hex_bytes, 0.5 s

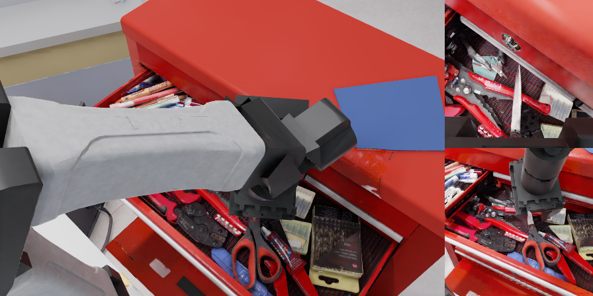R 53 551 284, 2 88 48, 100 2 -8, 35. Camera 605, 0 81 59, 100 0 0

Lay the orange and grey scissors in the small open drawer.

7A37C38418067FB8028A0
